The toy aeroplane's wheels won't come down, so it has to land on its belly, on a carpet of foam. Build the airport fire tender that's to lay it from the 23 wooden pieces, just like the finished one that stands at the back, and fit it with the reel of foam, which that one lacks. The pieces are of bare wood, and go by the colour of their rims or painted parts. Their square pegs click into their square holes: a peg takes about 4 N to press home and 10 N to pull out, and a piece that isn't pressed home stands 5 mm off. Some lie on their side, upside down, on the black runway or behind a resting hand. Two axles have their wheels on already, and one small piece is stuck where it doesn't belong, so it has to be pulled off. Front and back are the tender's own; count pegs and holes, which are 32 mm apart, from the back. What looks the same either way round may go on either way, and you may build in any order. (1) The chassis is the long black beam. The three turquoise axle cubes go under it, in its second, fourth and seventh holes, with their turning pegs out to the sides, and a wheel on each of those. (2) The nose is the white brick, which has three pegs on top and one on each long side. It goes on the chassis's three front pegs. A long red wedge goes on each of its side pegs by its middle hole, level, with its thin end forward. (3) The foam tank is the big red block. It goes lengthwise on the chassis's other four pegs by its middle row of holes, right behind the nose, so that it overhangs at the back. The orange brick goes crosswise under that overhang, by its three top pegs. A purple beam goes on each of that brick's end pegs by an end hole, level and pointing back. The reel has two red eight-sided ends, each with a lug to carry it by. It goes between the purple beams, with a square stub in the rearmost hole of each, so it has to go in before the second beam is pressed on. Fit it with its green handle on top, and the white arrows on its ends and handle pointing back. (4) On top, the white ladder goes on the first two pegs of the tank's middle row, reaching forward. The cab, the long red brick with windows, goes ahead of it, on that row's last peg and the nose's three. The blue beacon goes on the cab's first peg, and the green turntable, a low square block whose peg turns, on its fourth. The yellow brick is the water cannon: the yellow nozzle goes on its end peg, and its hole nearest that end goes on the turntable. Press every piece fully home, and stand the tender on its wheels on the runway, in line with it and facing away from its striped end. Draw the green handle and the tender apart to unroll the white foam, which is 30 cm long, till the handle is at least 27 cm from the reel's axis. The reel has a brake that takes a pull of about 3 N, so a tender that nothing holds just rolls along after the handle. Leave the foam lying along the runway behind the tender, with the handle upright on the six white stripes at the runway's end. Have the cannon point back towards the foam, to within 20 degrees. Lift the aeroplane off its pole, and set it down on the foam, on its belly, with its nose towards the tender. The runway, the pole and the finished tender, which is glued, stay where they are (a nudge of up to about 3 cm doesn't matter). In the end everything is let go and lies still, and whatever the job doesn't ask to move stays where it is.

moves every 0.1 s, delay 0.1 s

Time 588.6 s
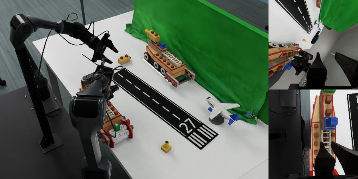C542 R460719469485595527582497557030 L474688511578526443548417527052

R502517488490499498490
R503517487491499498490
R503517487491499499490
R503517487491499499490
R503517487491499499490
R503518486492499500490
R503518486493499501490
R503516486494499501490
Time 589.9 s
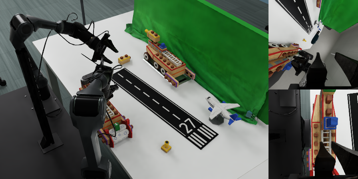C542 R460719469486595527582497557030 L474688511578526443548417527052

R502514487493499500490
R502514488493499500490
R502514488494499500490
R502514488494499500490
R502514488494499500490
R502514488493499500490
R502514488493499500490
R502514488493499500490
R502514488494499500490
R501506494497500500490
R500499500500500500490
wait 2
R500500498499500500523
R500500498499500500523
R500500499499500500518
R500500499
R500500498
R500500499
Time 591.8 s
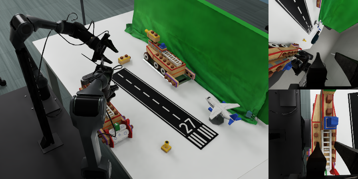C542 R460719469485595526582497557051 L474688511578526443548417527052

hold
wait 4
R502489498 L501507504506502503500
R504478495 L503514508512504505500
R520472492500507500500 L504527520521507510500
R535469490500514500500 L505538530529509514500
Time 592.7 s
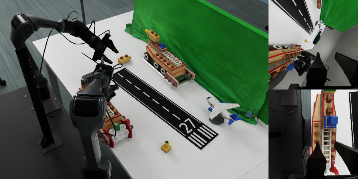C542 R462716467485596524583499556051 L474691513574535442552416515052

R554483489500525500500 L505544546535509517500
R566497488499532500500 L505545558538508517500
R572506484498537500500 L504545568539507517500
R572511479498538500500 L504545573539506516500
R570515472497538500500 L504546574538505514500
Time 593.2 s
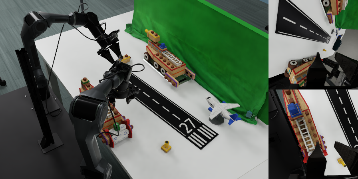C542 R485713462495597524598500521051 L476707531554572457567432471052

R569517468497538501500 L504546574536505512500
R566517462498538501500 L504544574535507511500
R563516458498538501500 L505542575536510510500
R558517452498538501500 L507536574535512510500
R554517448498538501500 L508532572535514509500
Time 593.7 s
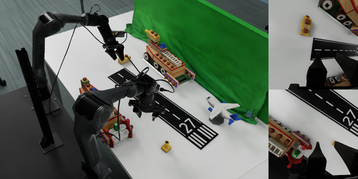C542 R515720445506598518592501462051 L476728563533594496571472435052

R546524450499534501500 L508523560529513507500
R540530454499531500500 L508517550524512505500
R525534472500519499500 L507507531515507502500
R513535487500509499500 L506501517509504500500
R506523497501503499500 L505497509505501499500
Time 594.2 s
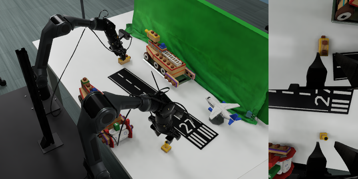C542 R528732430510599512572501431051 L477736579525595517561498421052

R504511499 L505497506503500498500
R504503500 L504497505503500498500
R503501500 L504498504502500498500
R502501500 L503498503
R502501500 L502499502
